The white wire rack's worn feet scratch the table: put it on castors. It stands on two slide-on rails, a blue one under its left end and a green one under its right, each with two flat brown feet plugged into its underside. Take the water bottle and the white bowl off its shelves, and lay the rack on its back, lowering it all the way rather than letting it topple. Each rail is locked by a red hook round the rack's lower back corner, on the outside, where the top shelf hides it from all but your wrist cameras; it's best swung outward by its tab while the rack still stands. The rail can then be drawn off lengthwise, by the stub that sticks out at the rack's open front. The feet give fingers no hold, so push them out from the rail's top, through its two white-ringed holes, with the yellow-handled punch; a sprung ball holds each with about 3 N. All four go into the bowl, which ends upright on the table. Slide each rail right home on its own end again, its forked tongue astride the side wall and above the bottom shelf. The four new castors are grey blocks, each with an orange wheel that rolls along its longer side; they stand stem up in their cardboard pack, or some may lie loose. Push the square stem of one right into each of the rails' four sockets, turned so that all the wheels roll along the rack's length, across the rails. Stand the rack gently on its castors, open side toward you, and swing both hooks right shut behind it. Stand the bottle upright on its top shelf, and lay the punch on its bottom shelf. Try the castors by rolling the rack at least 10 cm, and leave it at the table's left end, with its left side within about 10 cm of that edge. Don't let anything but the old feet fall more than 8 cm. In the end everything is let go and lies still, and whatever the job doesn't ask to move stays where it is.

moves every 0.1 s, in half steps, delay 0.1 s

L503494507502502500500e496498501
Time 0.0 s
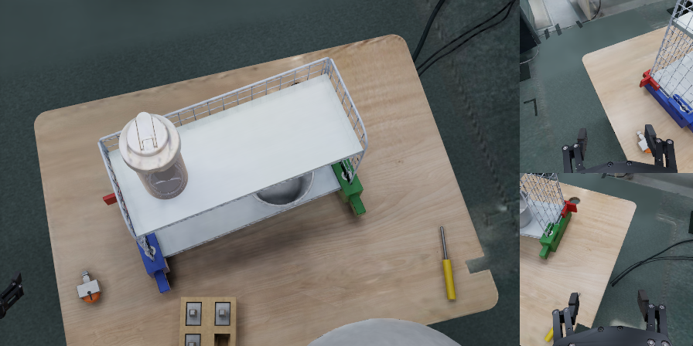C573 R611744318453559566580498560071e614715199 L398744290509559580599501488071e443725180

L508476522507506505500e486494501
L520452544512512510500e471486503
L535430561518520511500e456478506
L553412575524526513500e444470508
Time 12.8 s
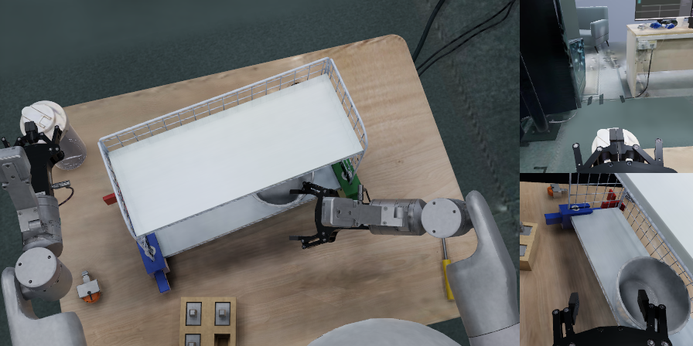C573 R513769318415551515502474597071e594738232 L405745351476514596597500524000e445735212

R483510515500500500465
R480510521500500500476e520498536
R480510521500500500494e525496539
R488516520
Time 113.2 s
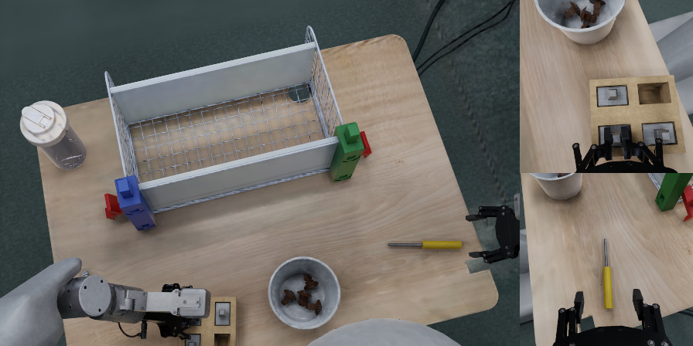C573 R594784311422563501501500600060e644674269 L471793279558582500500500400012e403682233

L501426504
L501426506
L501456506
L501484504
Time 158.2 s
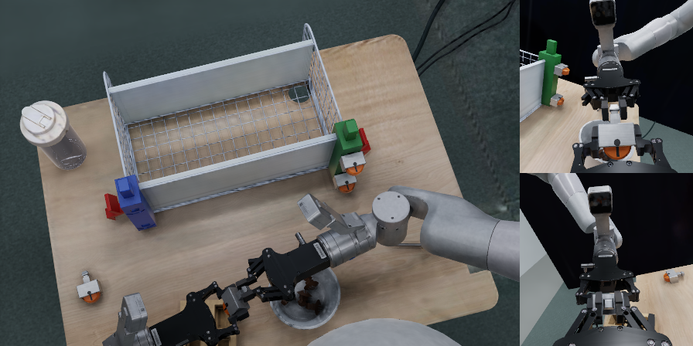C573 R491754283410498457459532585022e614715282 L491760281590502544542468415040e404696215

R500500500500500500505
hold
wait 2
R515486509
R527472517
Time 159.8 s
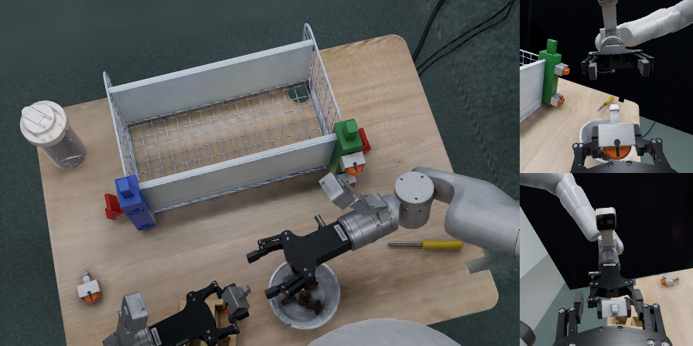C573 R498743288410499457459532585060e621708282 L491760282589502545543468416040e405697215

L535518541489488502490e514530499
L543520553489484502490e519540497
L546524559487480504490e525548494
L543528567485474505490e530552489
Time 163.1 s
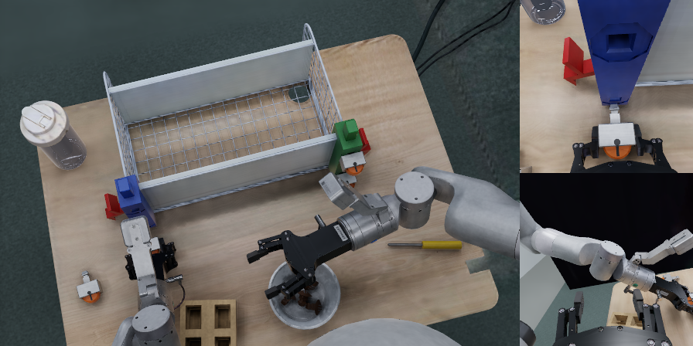C573 R498743288410499457459532585060e621708282 L447800312480570568596500528040e441731193

L496500524
L497500516
L497498514
L499500514
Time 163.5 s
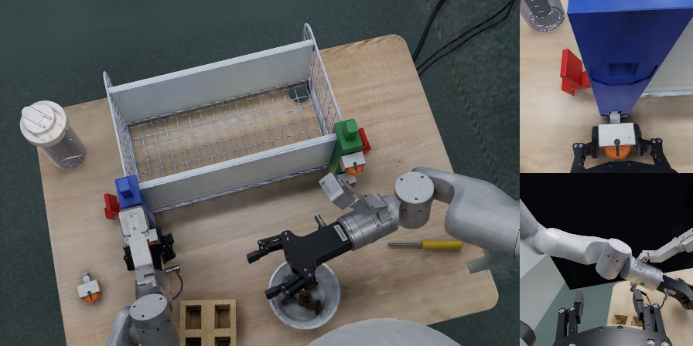C573 R498743288410499457459532585060e621708282 L446800316480570568596500528040e442732197

L499500514
L497498514
L497498514
L497498514
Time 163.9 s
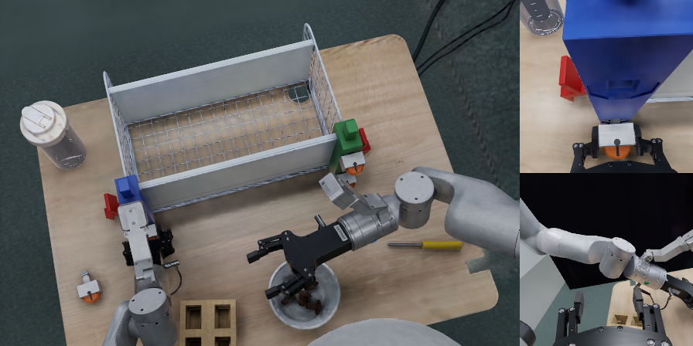C573 R498743288410499457459532585060e621708282 L445800318480570568596500528040e442732198

L498500510
L499500506
hold
hold
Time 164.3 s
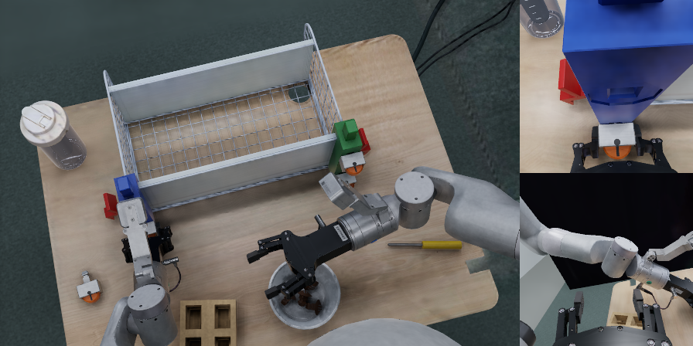C573 R498743288410499457459532585060e621708282 L445800319480571568596500528040e442732200

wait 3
L502498500502500500515
L502498500502500500515
L500502498500500500510
L500502498
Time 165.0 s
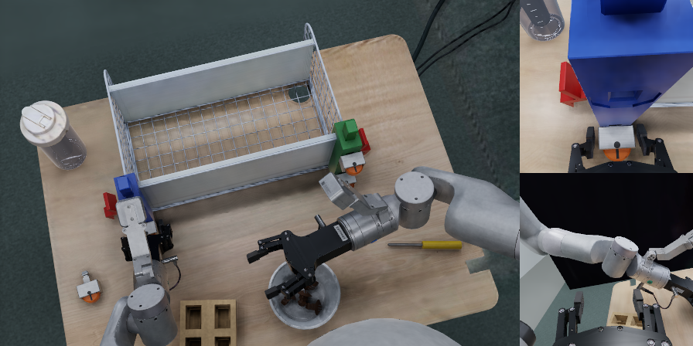C573 R498743288410499457459532585060e621708282 L445800320480570569596500528053e442732200

L501502496
L501504496
L501504496
L506488477
L512472455
L512466447498500502506
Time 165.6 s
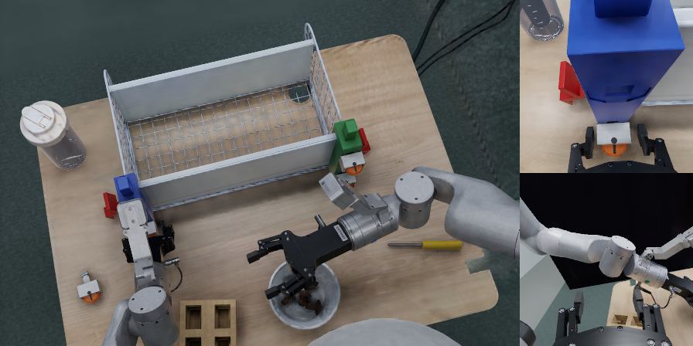C573 R498743288410499457459532585060e621708282 L446797318480569569596499528053e441732197

L511466449498500502506
L510464459
L506466465
L502480480
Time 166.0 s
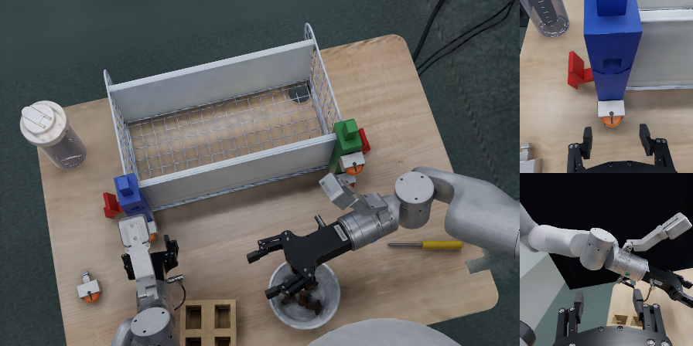C573 R498743288410499457459532585060e621708282 L449789309480569569596500529058e440729189

L500496490
L497504493
L497504493
L497504495
L499504496
L499502496
L499502496
L499502496
L497504495
L497504495
L498502498
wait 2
L498502498
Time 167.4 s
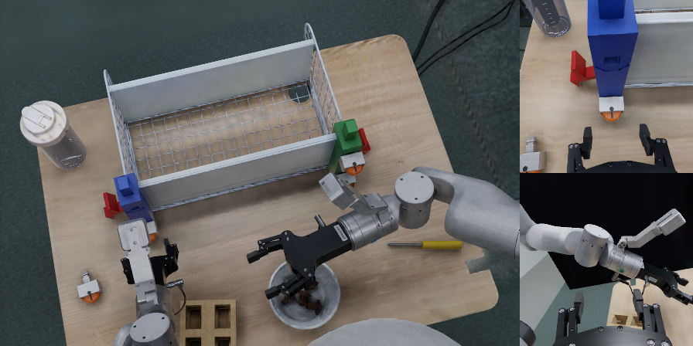C573 R498743288410499457459532585060e621708282 L449788308480570569596500528058e439726186

L498502498
hold
L461518468492498499500e481480482
L380540409481492494500e443436447
L326536374476490496500e415398430
L351510402484492499500e430406449
L433498457494498501500e467454478
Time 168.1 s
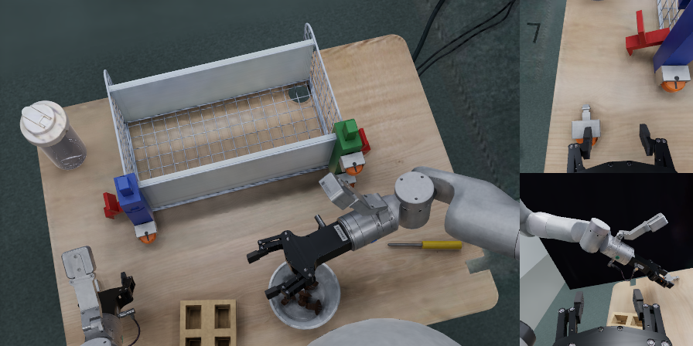C573 R498743288410499457459532585060e621708282 L426793291480578559594499533058e430716179

L486500489
hold
hold
hold
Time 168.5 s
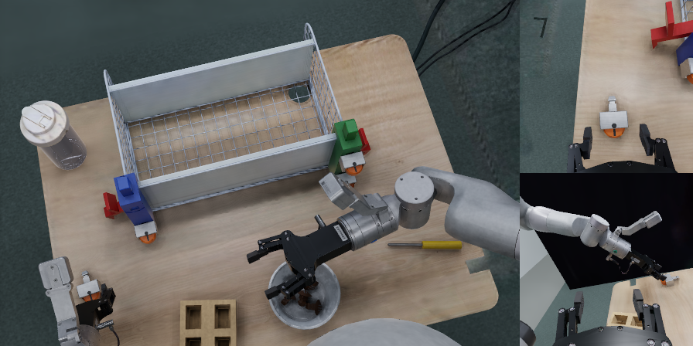C573 R498743288410499457459532585060e621708282 L421793288480579558594500534058e426711177

hold
L496528511
L492556521500498502500
L493566527
L498540520
L498514510502500498460
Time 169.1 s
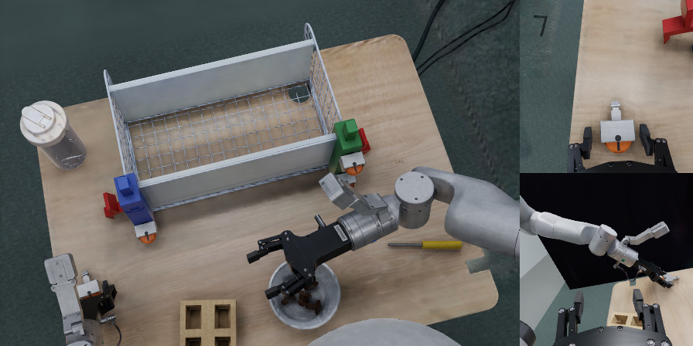C573 R498743288410499457459532585060e621708282 L419803291478579557594501534058e428716181

L501502504502500500460
L502500500500500500460
L502500500500500500461
L502500500500500500461
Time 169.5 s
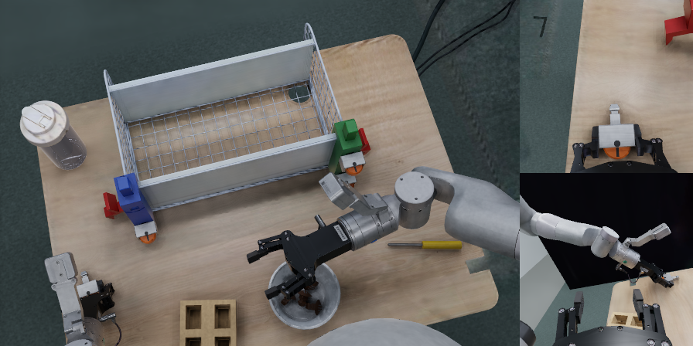C573 R498743288410499457459532585060e621708282 L419804292478578558594501534040e428717182

L502500500500500500460
L502472500
L502442500
L499426504
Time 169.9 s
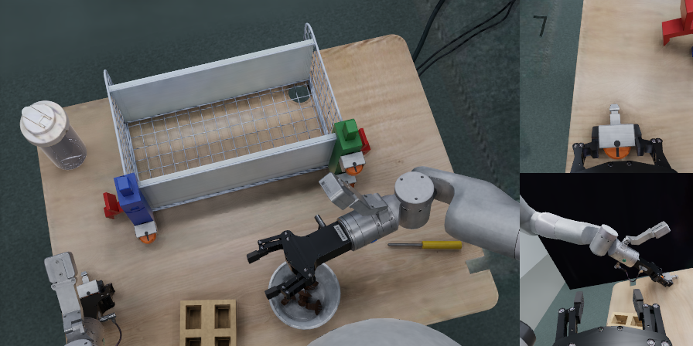C573 R498743288410499457459532585060e621708282 L419800291478579558594501535040e428716181

L502428502
L502456500
L500486500
hold
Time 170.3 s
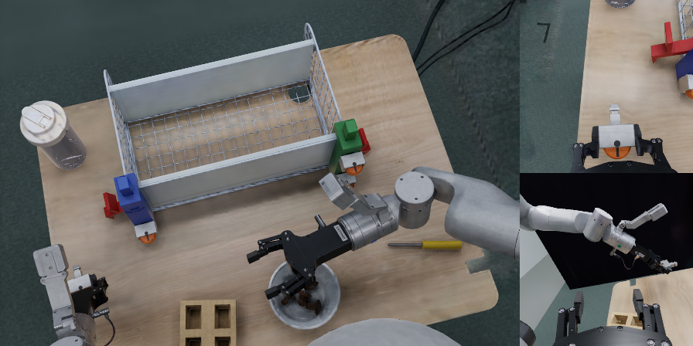C573 R498743288410499457459532585060e621708282 L419789292478578558594501534040e426712179

hold
hold
L515496505498498498490e506510503
L549484519497500495490e520530514
L594460544497504493490e539554530
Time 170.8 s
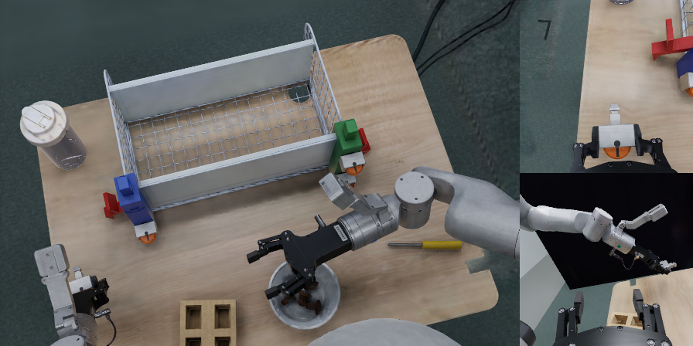C573 R498743288410499457459532585060e621708282 L421789292478580557594501535040e427714180

L621432561499508496490e551568546
L624410567504512499490e553568556
L605408562508514501490e547554553
L565432543508510501490e532534538
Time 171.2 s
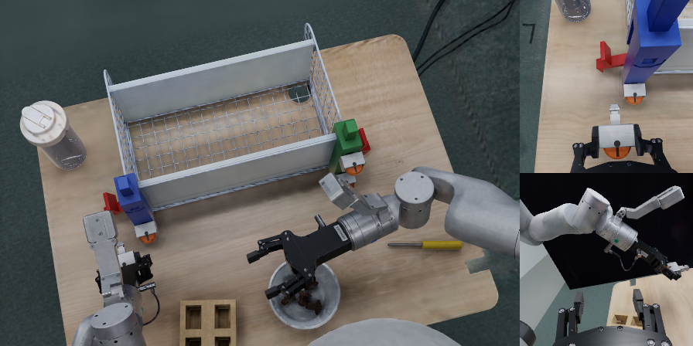C573 R498743288410499457459532585060e621708282 L443776302482581556596501529040e435725187

L529466522504504499490e513514519
L509490506
L504498503
hold
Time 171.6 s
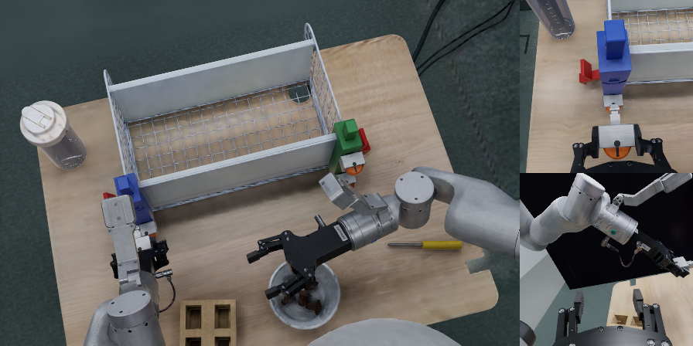C573 R498743288410499457459532585060e621708282 L448770305484579558596501526040e439729192

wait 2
L500508520504498503508
L497516538506496503500
L499512528
L496502522
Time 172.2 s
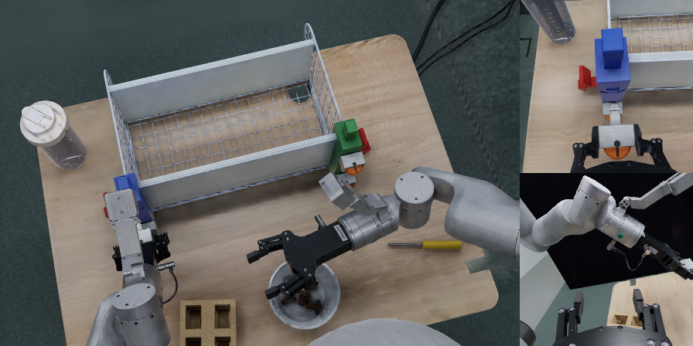C573 R498743288410499457459532585060e621708282 L448772309482578560596501528040e439730195

L494498523e483498525
L493498529e480498531
L489496528
L492498523
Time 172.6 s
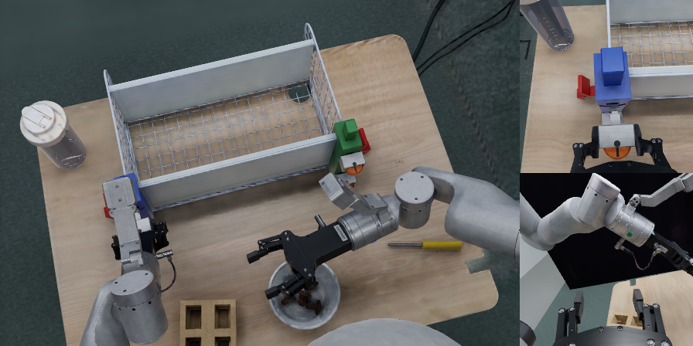C573 R498743288410499457459532585060e621708282 L447772314482578560596501528040e437730199

L497498514
L497498514
L497498514e485494516
L497498514e483494515
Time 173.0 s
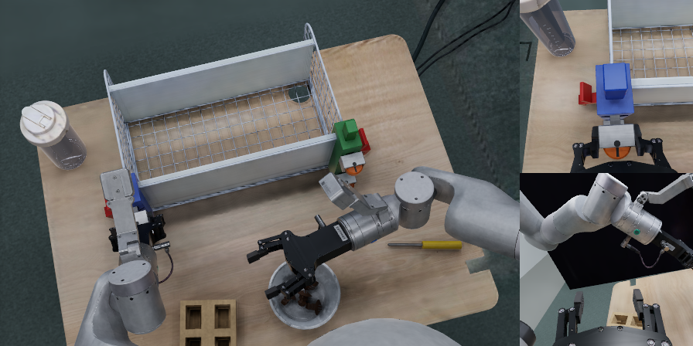C573 R498743288410499457459532585060e621708282 L446772317482578560596501528040e436730203

L496498511
L496498511
L496498511
L499498508
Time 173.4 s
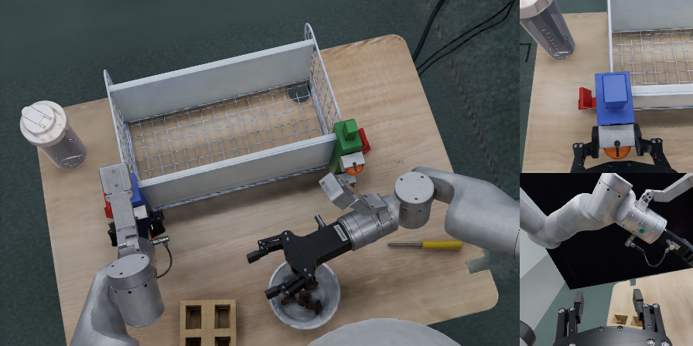C573 R498743288410499457459532585060e621708282 L445772319481578560596501528040e435730205

L501498506
Le491496504
Le491494504
hold
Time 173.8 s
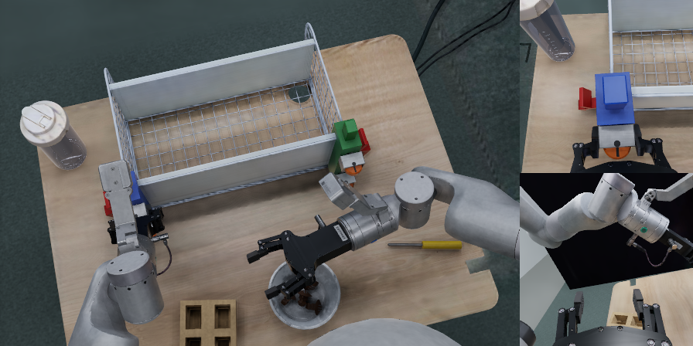C573 R498743288410499457459532585060e621708282 L445772320481578560596501528040e434730206

hold
hold
L500498500500500500515
L500498500500500500515
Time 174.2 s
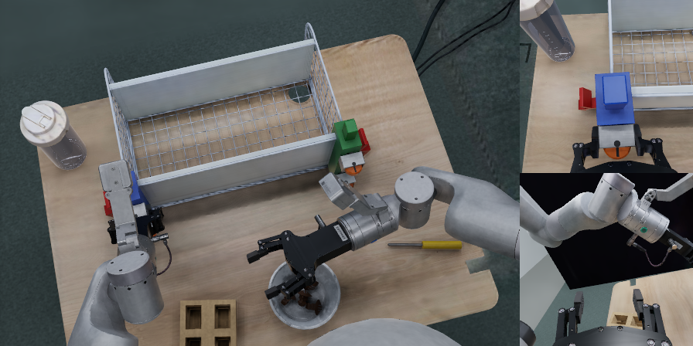C573 R498743288410499457459532585060e621708282 L445772320482578560596501528042e434729206

L500498500500500500511
hold
hold
hold
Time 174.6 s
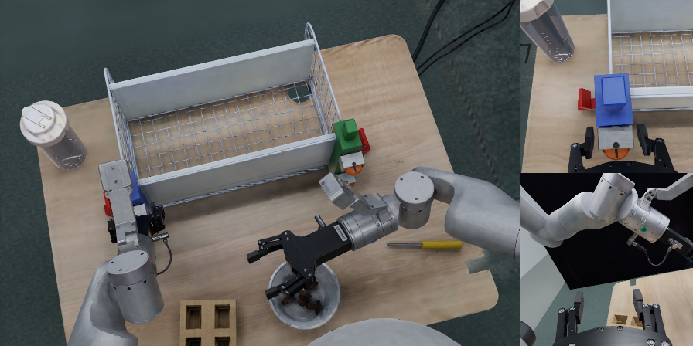C573 R498743288410499457459532585060e621708282 L445772320482578560596501528054e434729206

hold
L506484481
L511468461
L512460455500500500486
L512458457500500500486
L508458467500500500490
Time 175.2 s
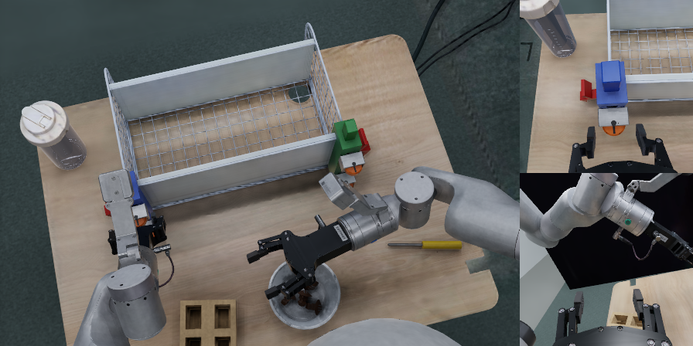C573 R498743288410499457459532585060e621708282 L447765314482578560596501528046e434729202

L507458473e488490488
L503474486e487490496
L499492496
hold
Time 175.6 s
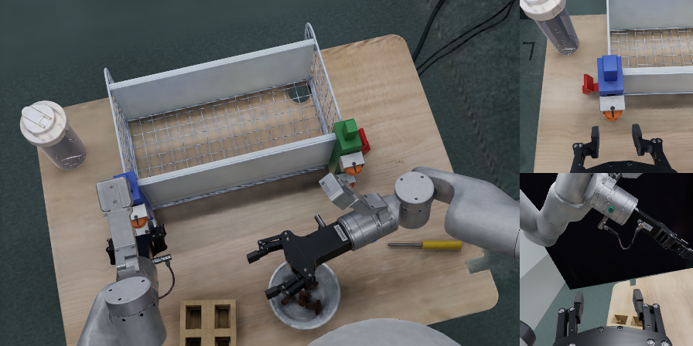C573 R498743288410499457459532585060e621708282 L449759309482578560596501528041e433728199

hold
L503500505500502500500e495498505
L513494519500508498500e486496520
L526488537501514496500e474490542
L533480551501520496500e463484560
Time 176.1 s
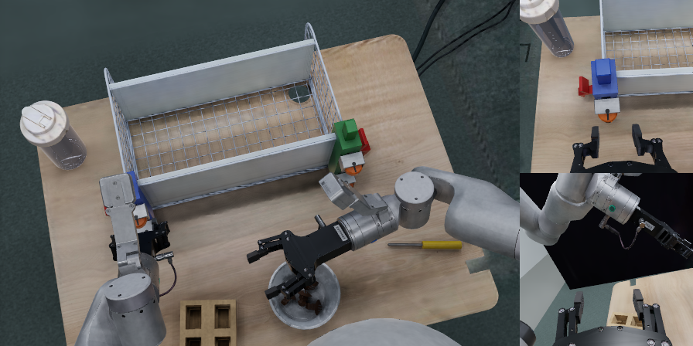C573 R498743288410499457459532585060e621708282 L451758312485578561597500524041e431727202

L534472559501524496500e454474571
L529464564501524496500e449462578
L519458562498524498500e446450582
L506452558496522499500e447438578
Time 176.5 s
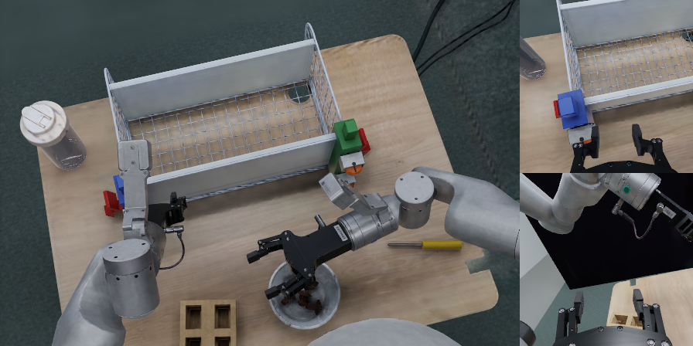C573 R498743288410499457459532585060e621708282 L459753323499579561600495508041e422721216

L492446553496516499500e449430570
L481442549498512502500e455424559
L472442542498508502500e459424547
L469444535496504499500e467430535
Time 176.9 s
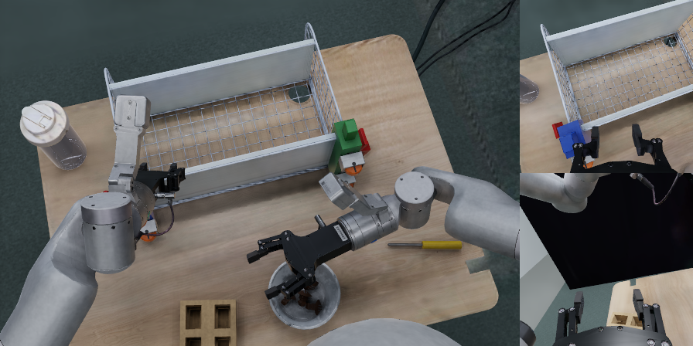C573 R498743288410499457459532585060e621708282 L458743332508581558600493496041e412707229

L469448527e475440524
L474458520500500500500e481454513
L482474511e489472506
L491488504e495488503
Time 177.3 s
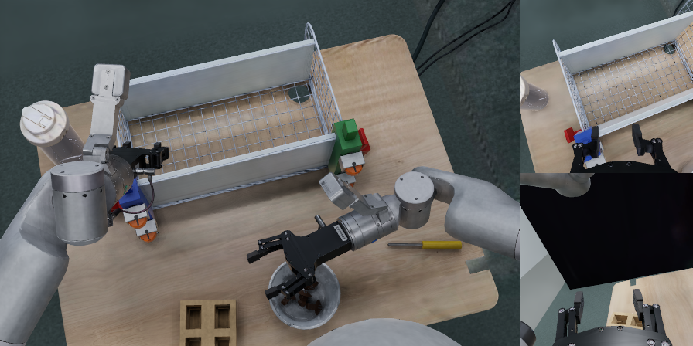C573 R498743288410499457459532585060e621708282 L453734337509582556600492495041e408697234

hold
hold
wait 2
L497506504498500498500e501500504
L491520515494496497500e505502515
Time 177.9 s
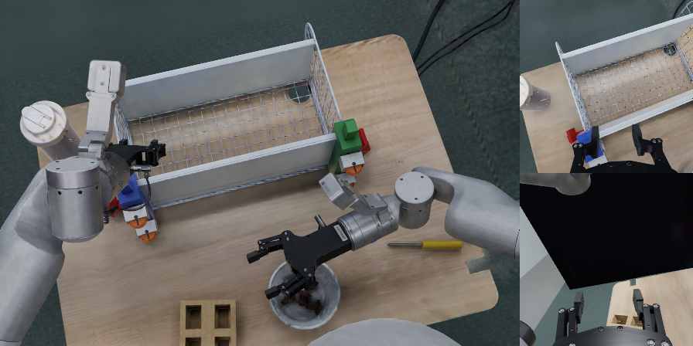C573 R498743288410499457459532585060e621708282 L453733337510582556600492495041e407695235

L480536529488490498500e512504533
L478550541484488497500e522506549
L475562546480486498500e526504558
L471570546478484500500e531500563
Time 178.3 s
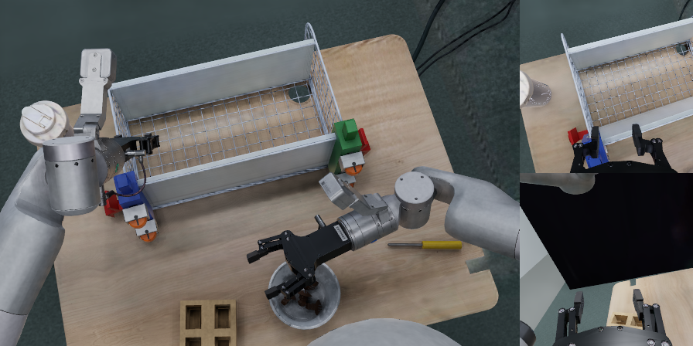C573 R498743288410499457459532585060e621708282 L448742343507587549599490503041e410696241

L470568543477482502500e535496565
L468564539477482504500e539492566
L469556535479484506500e539488562
L468544529482486509500e537486556
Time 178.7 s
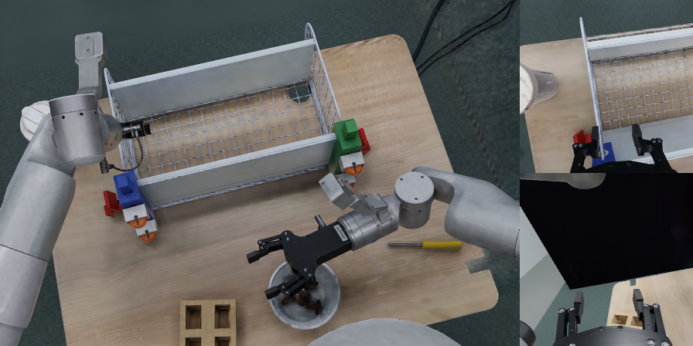C573 R498743288410499457459532585060e621708282 L442756351501594534598493517041e417695254

L469532523486488508500e532486545
L477520516491490506500e526488533
L486510510495494505500e516492521
L497504506e508496510
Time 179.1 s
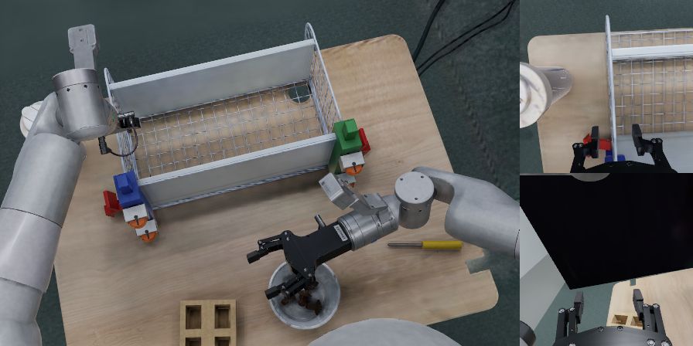C573 R498743288410499457459532585060e621708282 L436762355493597525597500525041e423693262

hold
hold
hold
hold
hold
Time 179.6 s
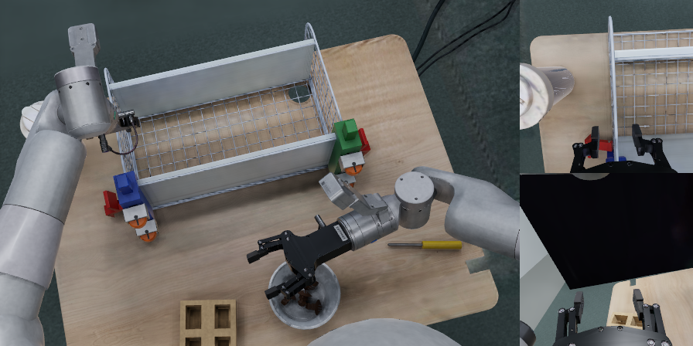C573 R498743288410499457459532585060e621708282 L435762355492597524597501526041e424692263

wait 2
R497500506500502500500e500500502
R490502523499508496500e497498504
R481506547496516489500e497494508
R477508571495522485500e496492513
